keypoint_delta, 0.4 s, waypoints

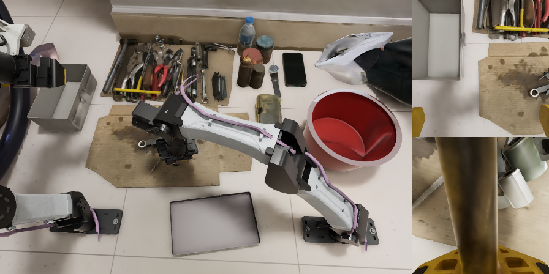R -96 651 262, -8 100 -2, 95 8 30, 18. L -399 418 371, 2 88 47, 100 -2 -2, 94. Camera 722, -2 89 46, 100 2 0

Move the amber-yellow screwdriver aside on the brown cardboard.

R500504501521502503487498493 L500500500
